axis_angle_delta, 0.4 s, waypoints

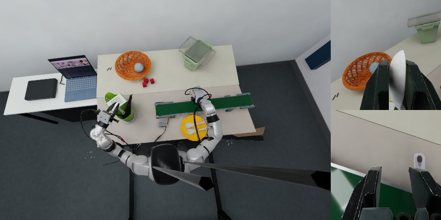R 400 -232 119, 62 16 -77, 29 -96 3, 29. L 320 231 332, 83 -55 -4, -54 -79 -30, 13. Camera 53 -4 987, 30 -2 -95, -12 -99 -1

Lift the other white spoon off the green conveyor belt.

right position: 0.4 -3.4 -0.4; rotation: -0.28 0.75 -0.59 6.1; gripper: 3.0
left position: -1.1 0.9 -0.3; rotation: 0.64 -0.08 0.76 2.6; gripper: 0.0
